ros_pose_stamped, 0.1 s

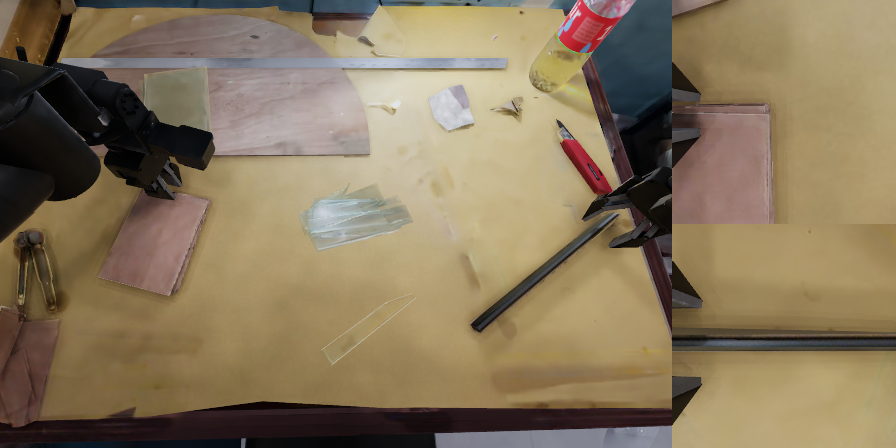R 335 -456 41, -14 21 -97, 83 56 0, 52. L 422 312 44, -8 2 -100, -97 25 8, 21. Camera 160 30 572, 33 -3 -94, -2 -100 2
right_pose: {position: {x: 0.3347, y: -0.4560, z: 0.0410}, orientation: {x: -0.467, y: -0.875, z: -0.061, w: 0.115}}
right_gripper: {position: 0.0521}
left_pose: {position: {x: 0.4216, y: 0.3123, z: 0.0441}, orientation: {x: 0.612, y: -0.790, z: -0.032, w: 0.025}}
left_gripper: {position: 0.0211}

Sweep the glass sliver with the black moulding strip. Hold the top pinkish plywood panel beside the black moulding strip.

right_pose: {position: {x: 0.3350, y: -0.4544, z: 0.0247}, orientation: {x: -0.467, y: -0.875, z: -0.061, w: 0.114}}
right_gripper: {position: 0.0422}
left_pose: {position: {x: 0.4199, y: 0.3118, z: 0.0332}, orientation: {x: 0.612, y: -0.790, z: -0.033, w: 0.027}}
left_gripper: {position: 0.0200}
